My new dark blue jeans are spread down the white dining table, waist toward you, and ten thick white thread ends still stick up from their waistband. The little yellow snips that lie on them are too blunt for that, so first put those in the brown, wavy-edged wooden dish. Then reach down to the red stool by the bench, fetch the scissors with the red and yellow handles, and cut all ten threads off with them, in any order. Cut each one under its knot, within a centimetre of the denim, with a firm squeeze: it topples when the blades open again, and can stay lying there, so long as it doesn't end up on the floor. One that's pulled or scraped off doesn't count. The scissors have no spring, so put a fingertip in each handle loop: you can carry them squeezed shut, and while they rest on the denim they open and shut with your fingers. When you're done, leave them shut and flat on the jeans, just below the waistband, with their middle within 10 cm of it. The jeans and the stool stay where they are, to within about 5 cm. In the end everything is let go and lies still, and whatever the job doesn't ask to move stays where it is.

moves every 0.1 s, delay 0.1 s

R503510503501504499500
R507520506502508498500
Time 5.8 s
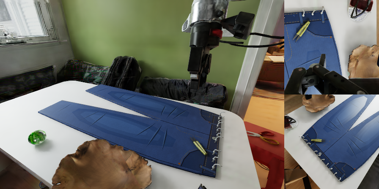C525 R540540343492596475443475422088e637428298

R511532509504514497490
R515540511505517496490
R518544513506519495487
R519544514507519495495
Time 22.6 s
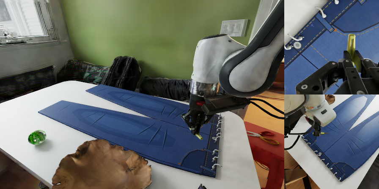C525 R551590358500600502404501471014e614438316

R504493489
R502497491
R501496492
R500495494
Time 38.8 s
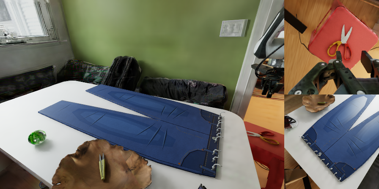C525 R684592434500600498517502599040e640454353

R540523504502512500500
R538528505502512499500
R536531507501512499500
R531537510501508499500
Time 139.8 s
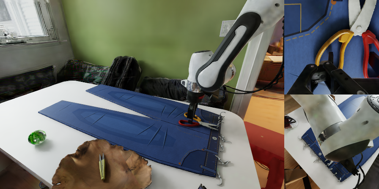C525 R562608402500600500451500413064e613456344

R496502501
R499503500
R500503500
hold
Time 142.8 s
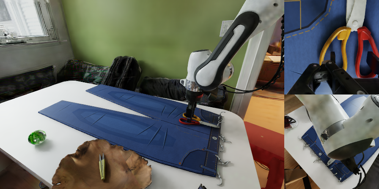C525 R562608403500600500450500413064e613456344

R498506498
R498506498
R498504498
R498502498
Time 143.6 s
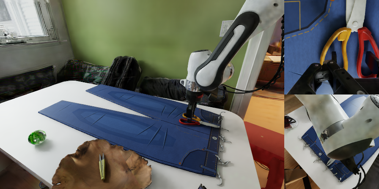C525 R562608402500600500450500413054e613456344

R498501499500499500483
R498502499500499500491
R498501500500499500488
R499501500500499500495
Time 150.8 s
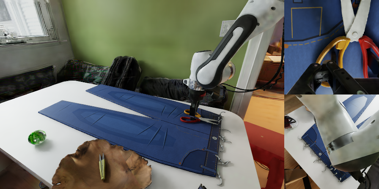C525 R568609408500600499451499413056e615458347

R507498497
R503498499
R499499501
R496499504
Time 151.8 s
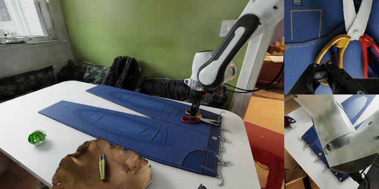C525 R568609408499600500451499413062e616457347

R492498506
R493498505
R493499505
R494499504
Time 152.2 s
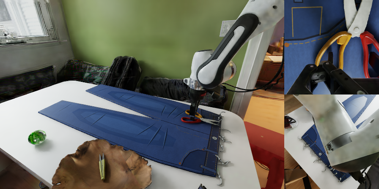C525 R567608408500600500451499413065e615457347

R495501504
R498502502
R500504502
R502504501
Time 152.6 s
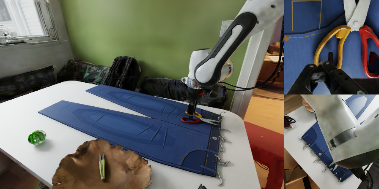C525 R565608409500600499452499412065e615458347

R502502501
hold
hold
hold
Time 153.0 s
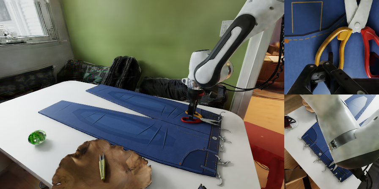C525 R566608409500600499451499413065e615458347

hold
hold
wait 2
R501499500501500500460
R500499500501500500460
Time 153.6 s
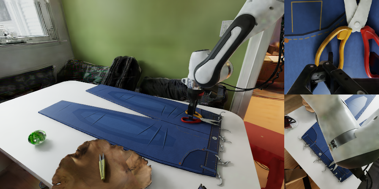C525 R566608409500600499451500413062e614458347

R500499500501500500460
R500499500501500500460
R501499500500500500460
R502499500500500500468
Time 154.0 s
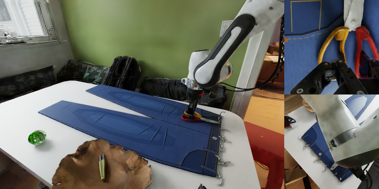C525 R565608409500600500451500413032e614458347

R502499500500499500469
R502499500500499500469
R502499500
R502499500
R502499500
R502499500
R502500500500499500532
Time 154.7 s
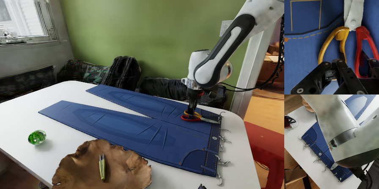C525 R565608409500600500451500413031e614458347

R502500500500499500532
R502501500500499500532
R501503499500500501523
R499503499500500501514
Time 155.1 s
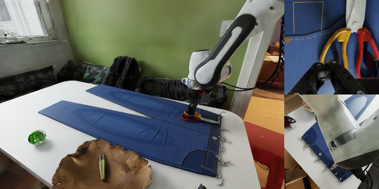C525 R566608410501600500451500413058e615458347

R497503498500500501505
R497502498
R497502498
R497500498
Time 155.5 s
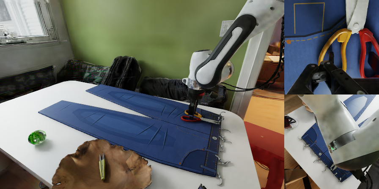C525 R567609410501600500451501413063e615458347

R497498498
R497498498499500500492
R497498498499500500492
R497499498499500500483
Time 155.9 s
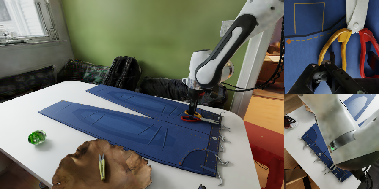C525 R567608410500600500451501413058e615458347

R497499498499500500489
R497499497499500500483
R497499497499500500492
R497500497499500500488
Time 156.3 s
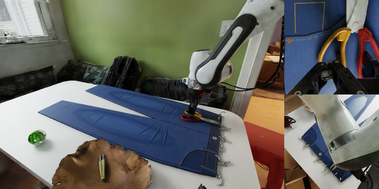C525 R566608410500600501451501413035e615458347

R498500498499500500495
R498500498499500500493
hold
R499500499499500500493
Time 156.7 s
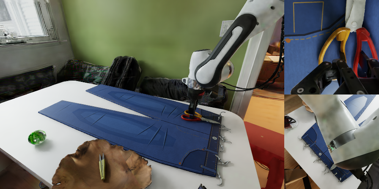C525 R566608409500600500451500413030e615458347

R499500499500500500493
R499500500500500500471
R499500500500500501471
R499500500500500501471
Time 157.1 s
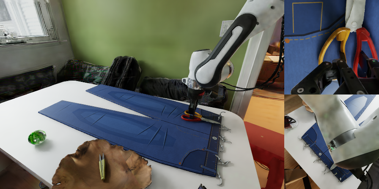C525 R566608409501600500451500413030e615458347

hold
hold
hold
R502500499
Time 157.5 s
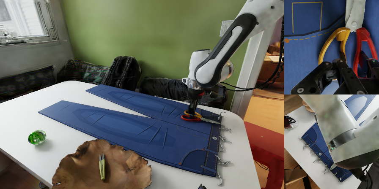C525 R566608409500600500451500413030e615458347

R505499498
R505499498
R507499497
R509500496
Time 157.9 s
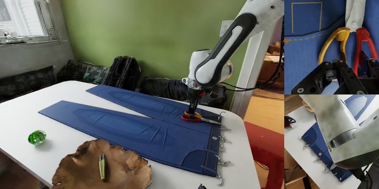C525 R566608409500600499451500413030e615458347

R509500497
R508500498
R506500499
R505500500
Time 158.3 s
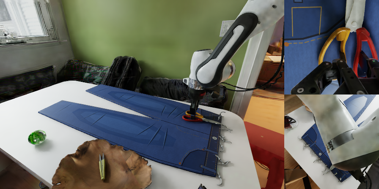C525 R567608408500600499451500413030e615457346

R504500500
R502500500
hold
hold
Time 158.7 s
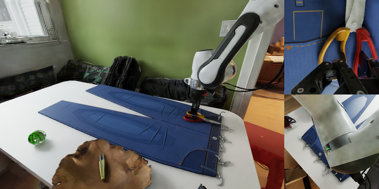C525 R569608408500600500451500413030e616457346

hold
hold
hold
R499501501500500500536
R499501501500500499536
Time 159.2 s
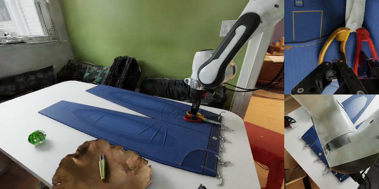C525 R568608408500600500451500413030e616457346

R500503501500500499536
R500505501500500499527
R500505501500500499517
R500505501500500499508
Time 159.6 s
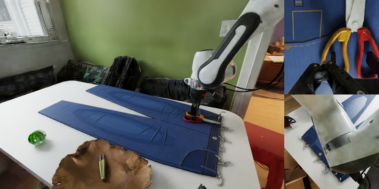C525 R568608408500600500451500413062e616457346

R500505501
R500505501
R500503501
R500500501
R500500502500500499492
R500500502500500499492
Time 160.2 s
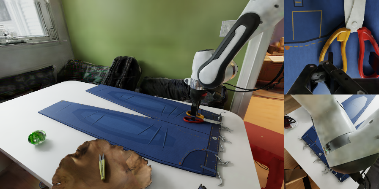C525 R568608407500600500451500413063e616457346

R500500502500500499481
R500500502500500499487
R500500502500500499481
R500500501500500499491
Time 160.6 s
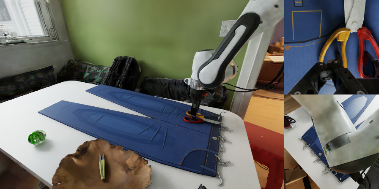C525 R568608407500600500451500413043e616457346

R500500501500500499487
R500500501500500499495
R500500501500500499493
hold
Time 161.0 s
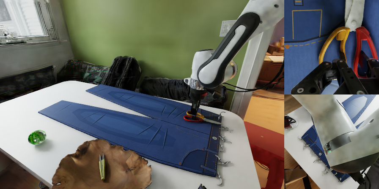C525 R568608408500600500451500413029e616457346

R501501501500500500494
hold
R501501501500501500473
R501501501500501500476
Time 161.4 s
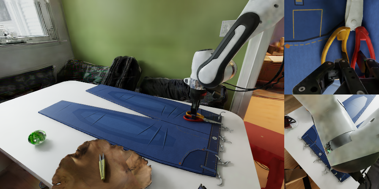C525 R568608408500600500451500413023e616457346

R501501500500501500477
R501501500500500500477
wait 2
R494500507
R487498514
R488498513
R488498517
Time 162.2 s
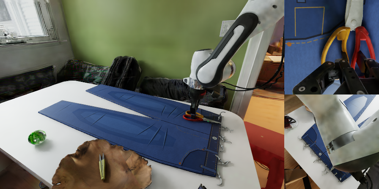C525 R567608410500600500451500413023e615457347

R490498518
R491498518
R492498518
R494498513
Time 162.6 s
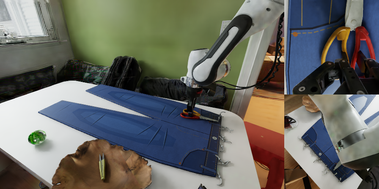C525 R565608415501600500451500413023e615460349

R497499511
R499499509
R500499510
R501500510
